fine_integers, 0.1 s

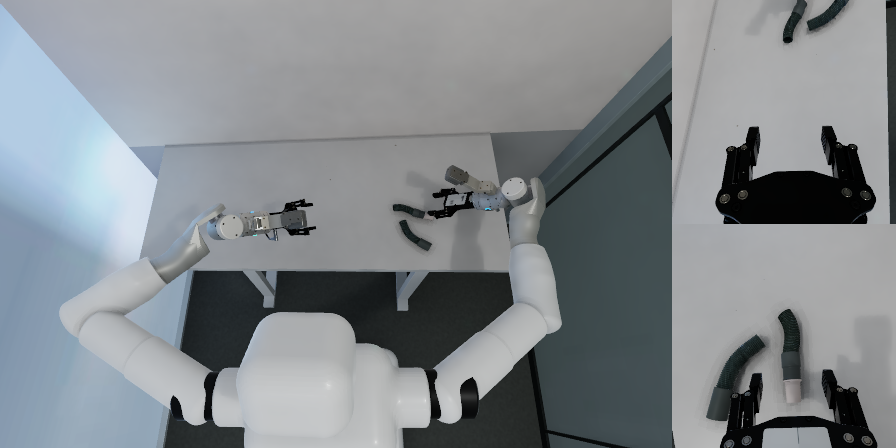R 530 -332 110, 24 68 -70, 94 -35 -1, 57. L 449 46 211, 35 -74 -58, -91 -12 -40, 58. Camera 15 -36 1194, 39 1 -92, -1 -100 -1
53004,-33250,11048,-20845,-14448,-8686,5717,44891,4557,21066,17463,-18794,12690,5762

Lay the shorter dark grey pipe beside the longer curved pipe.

52964,-33578,12429,-20809,-14490,-8765,5820,44894,4565,21059,17492,-18787,12684,5818
